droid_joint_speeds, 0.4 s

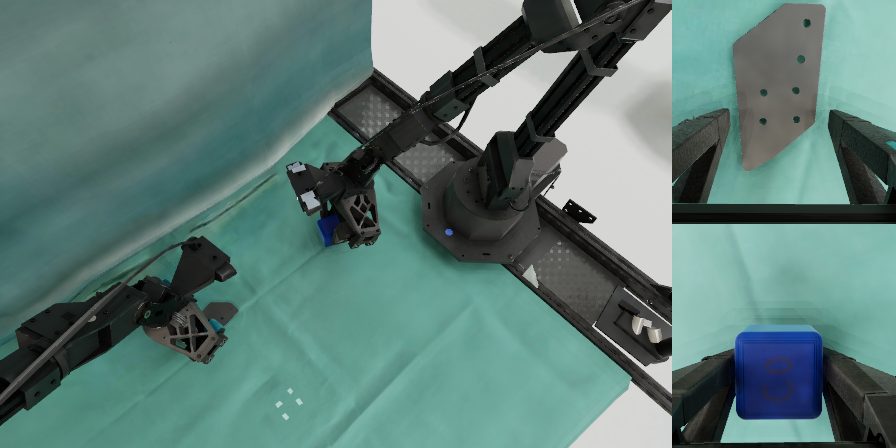R joints -42 -8 63 40 16 -60, 151 -243 38, 13 41 -91, 95 -32 -1, 39. L joints 21 28 7 -4 45 14, 170 26 27, 3 -17 -98, -99 -17 0, 56. Camera -112 -27 724, 34 -30 -89, -67 -74 -1

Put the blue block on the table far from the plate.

[0.01, 0.11, 0.02, 0.35, -0.09, -0.36, 0.51, 0.00, 0.02, 0.02, 0.00, -0.04, 0.02, 0.00]
